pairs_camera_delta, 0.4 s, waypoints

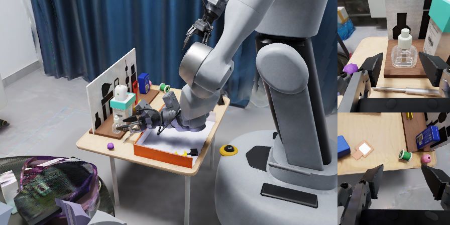R 93 -270 1551, -50 85 14, -82 -52 22, 60. L -173 45 1300, -89 13 43, 32 -49 81, 57. Camera 756, -1 -86 -51

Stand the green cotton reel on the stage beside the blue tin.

R: position x=-27 y=+43 z=+1 rotation rx=+20.8 ry=-14.8 rz=-11.6 grip=+1 | L: position x=+52 y=-37 z=-124 rotation rx=+0.7 ry=+7.6 rz=-3.7 grip=+1
